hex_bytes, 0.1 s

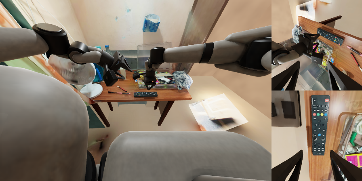R 89 356 411, -1 100 1, -4 -1 100, 53. L -45 199 322, 67 70 26, -72 70 -3, 54. Base. Camera 461, 0 70 72, 100 0 0

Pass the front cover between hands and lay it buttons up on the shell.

8048037EF7F8806808651800800800800800800627800800800
